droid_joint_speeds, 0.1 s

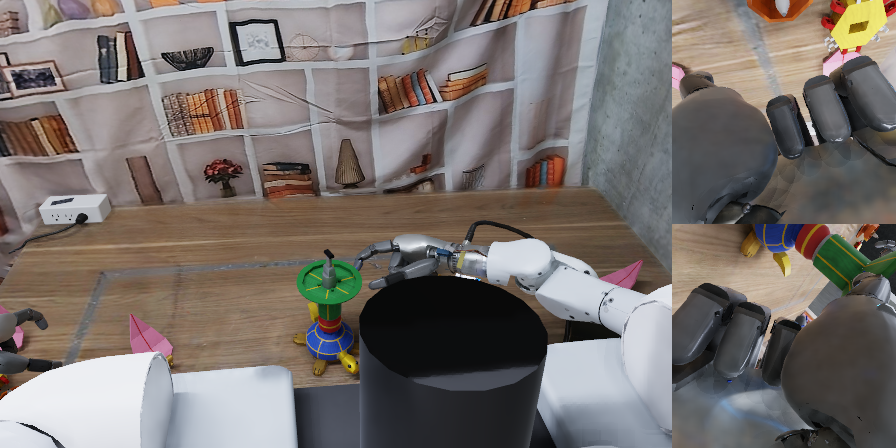R joints -28 -50 -50 -79 26 21 29, 527 -60 145, -35 86 -37, -93 -27 27, 64, tips -40 -136 230, -36 -209 230, -7 -148 128, 12 -151 122, 32 -151 116. L joints 107 70 -25 -95 7 -3 4, 460 500 93, 28 -30 -91, 86 49 10, 80, tips -53 125 234, -55 218 232, -12 147 136, 10 150 133, 29 151 125. Camera -204 71 813, 80 -8 -59, -10 -99 0

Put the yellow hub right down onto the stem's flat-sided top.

[0.00, 0.00, 0.00, 0.00, 0.00, 0.00, 0.00, 0.31, 0.000, 0.000, 0.000, 0.000, 0.000, 0.000, 0.000, 0.000, 0.000, 0.000, 0.000, 0.000, 0.000, 0.000, 0.000, -0.41, -0.11, 0.11, 0.44, 0.39, -0.29, -0.28, 0.14, 0.000, 0.000, 0.000, 0.000, 0.000, 0.000, 0.000, 0.000, 0.000, 0.000, 0.000, 0.000, 0.000, 0.000, 0.000]
